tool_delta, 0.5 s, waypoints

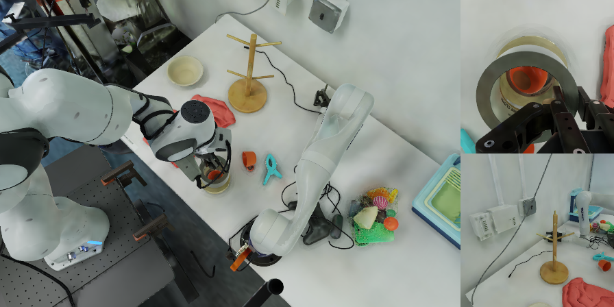R -84 985 368, 0 100 0, -67 0 74, 20. Camera 1093, 0 93 37, 100 0 0

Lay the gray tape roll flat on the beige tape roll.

R503500530500500500481
